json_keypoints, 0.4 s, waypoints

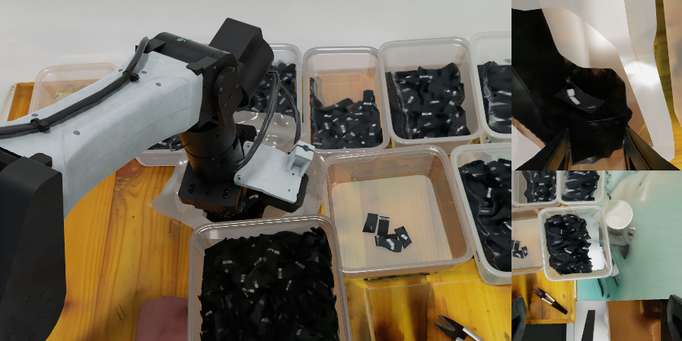R 276 -303 299, 46 3 -89, 3 -100 -1, 98. L 362 105 49, 5 -2 -100, -98 17 -6, 38. Camera -3 -1 703, 52 10 -85, 6 -100 -8
{"right": {"points": [221.5, -306.3, 406.2, 274.3, -244.1, 300.2, 278.2, -362.2, 298.7]}, "left": {"points": [356.1, 107.4, 168.3, 333.9, 109.6, 46.9, 390.8, 99.6, 50.1]}}

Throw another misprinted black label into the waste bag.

{"right": {"points": [221.4, -306.3, 406.3, 274.2, -244.0, 300.3, 278.1, -362.1, 298.8]}, "left": {"points": [351.5, 80.7, 227.7, 335.8, 79.7, 105.3, 392.3, 69.5, 111.8]}}
